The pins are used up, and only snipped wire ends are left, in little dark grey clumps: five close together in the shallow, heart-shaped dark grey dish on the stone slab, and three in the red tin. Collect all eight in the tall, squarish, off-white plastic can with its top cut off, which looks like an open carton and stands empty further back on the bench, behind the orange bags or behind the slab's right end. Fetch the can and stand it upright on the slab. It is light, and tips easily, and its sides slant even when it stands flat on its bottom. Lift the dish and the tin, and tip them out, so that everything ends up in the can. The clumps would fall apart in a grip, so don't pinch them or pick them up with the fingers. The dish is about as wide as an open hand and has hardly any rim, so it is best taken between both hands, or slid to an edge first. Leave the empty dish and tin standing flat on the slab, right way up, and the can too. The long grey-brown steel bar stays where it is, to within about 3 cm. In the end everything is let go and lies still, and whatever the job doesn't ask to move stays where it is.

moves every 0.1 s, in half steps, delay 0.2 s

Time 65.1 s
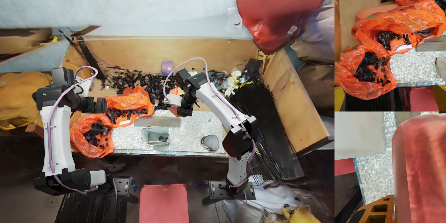C558 R512683363474597499516505599002 L419654356503589545600499495094

R417396441478522546499
R417396437474520543499
R423406438473518539499
R415402437472516541499
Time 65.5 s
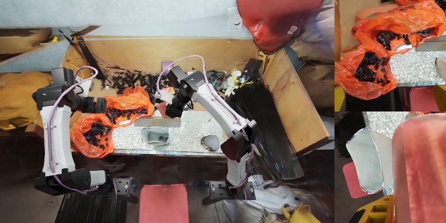C558 R498671355456590494525519595002 L419654356503589545600499495094

R414408432471512539499
R416418435467510536499
R413420438465510536499
R418432445468508532499
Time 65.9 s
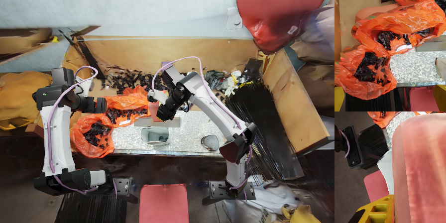C558 R488662347445583487530534589002 L419654356503589545600499495094

R422446449466504528499
R429454454468502526499
R436454461472502527499
R446456467477500525499
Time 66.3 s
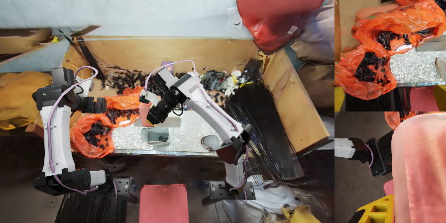C558 R478657339438575478530550581002 L419654356503589545600499495094

R454462470481500522499
R459470472481498520499
R461476473484496516499
R465480475486496516499
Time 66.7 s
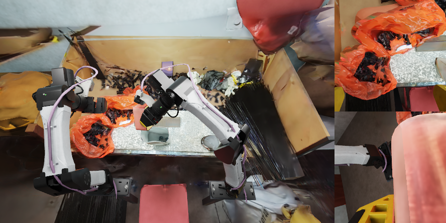C558 R473655335434569472530559575002 L419654356503589545600499495094

R467480477486496516499
R471482478488494515499
R473480478490494515499
R476480481492494513499
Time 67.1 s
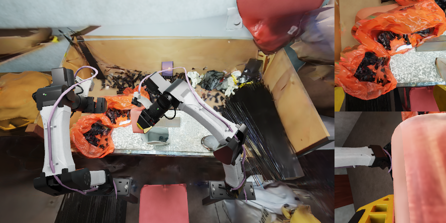C558 R470657333433567468530564570002 L419654356503589545600499495094

R478480483494494513499
R481478487496494514499
R481478489496496514499
R481478489496496514499
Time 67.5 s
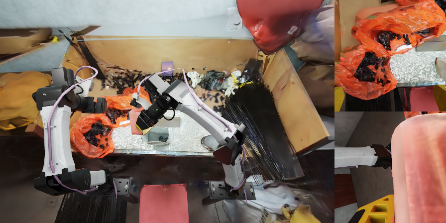C558 R469657331433566466530566569002 L419654356503589545600499495094

R483478490496496514499
R485480490498496512499
R491484493499496508499
R497488496
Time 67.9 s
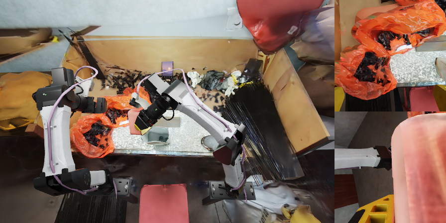C558 R468656331431563464527568568002 L419654356503589545600499495094

R500492498
R500494500
R500494502
R500496502
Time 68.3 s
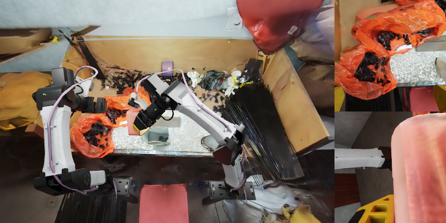C558 R467655330430561463525569568002 L419654356503589545600499495094

R500494502
hold
hold
hold
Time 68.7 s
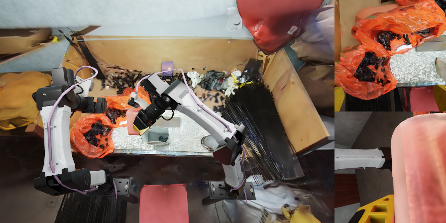C558 R466654330430561463524569568002 L419654356503589545600499495094

R502506500
R502506500
R502506500
R502506500
R502504500
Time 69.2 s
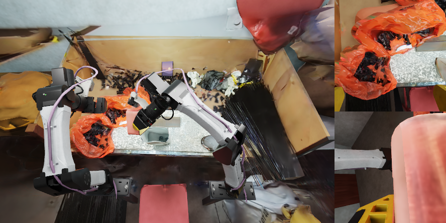C558 R466653330430561463524569568002 L419654356503589545600499495094

R502504500
R500504500
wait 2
R497500504504500503499
R493498507507502507499
R491498509514502514499
R491492509519504521499
R497476504528506530499
R500454500537508541499
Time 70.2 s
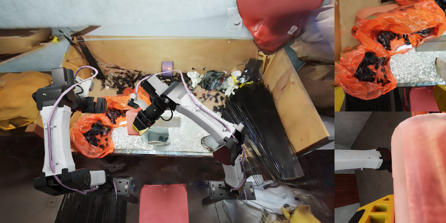C558 R466658331430561463524569568002 L419654356503589545600499495094

R506452497544510548499
R506458497548512551499
R504470497548514551499
R502476500548516551499
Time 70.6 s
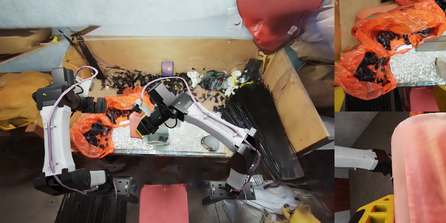C558 R468661328423557471519563575002 L419654356503589545600499495094

R500476502548518551499
R499472504548522553499
R499464504550524553499
R499456504549526555499
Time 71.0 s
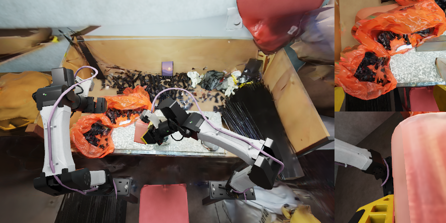C558 R472668324414549484514551585002 L419654356503589545600499495094

R497450508549526555499
R499446510549528557499
R499444510547530557499
R501442508547532557499
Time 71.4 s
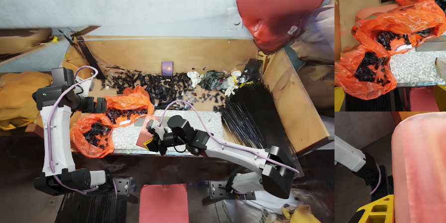C558 R473673321407537499514537592002 L419654356503589545600499495094

R501436508547534559499
R505432511547536559499
R504436513545536558499
R506446513543536556499
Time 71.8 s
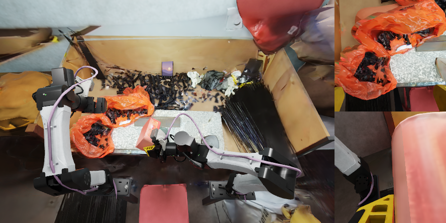C558 R473676319403521513518522596002 L419654356503589545600499495094

R507462511536534549499
R507464509531530544499
R511452511525524540499
R513452512520520535499
